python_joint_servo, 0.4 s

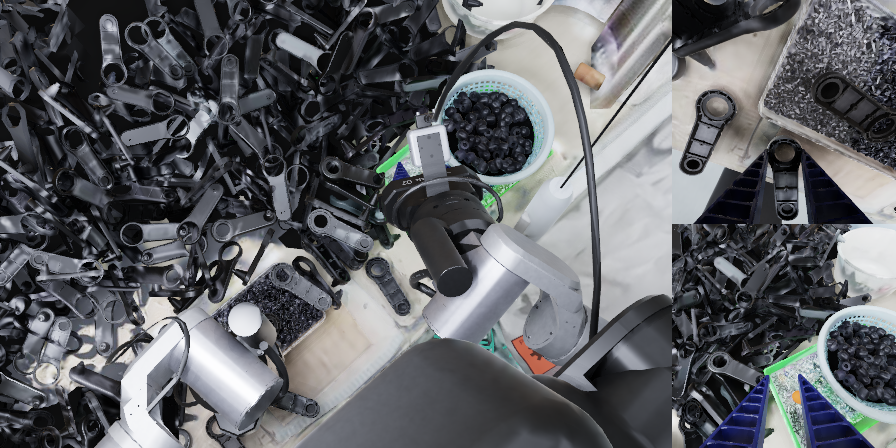R joints 11 -21 15 -141 19 82 -44, 337 -309 140, 69 -34 -64, -45 -89 -1, 31. L joints -57 30 -69 -101 57 85 -20, 251 24 31, -4 -2 -100, 48 -88 0, 34. Camera 136 -3 1121, 20 -17 -96, -65 -76 0
right.servo_j([0.187, -0.366, 0.270, -2.462, 0.331, 1.425, -0.761])
right.gripper.move(0.031)
left.servo_j([-0.991, 0.520, -1.210, -1.761, 1.003, 1.487, -0.348])
left.gripper.move(0.034)

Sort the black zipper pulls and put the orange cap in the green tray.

right.gripper.move(0.030)
left.servo_j([-0.964, 0.504, -1.201, -1.735, 0.976, 1.484, -0.325])
left.gripper.move(0.000)
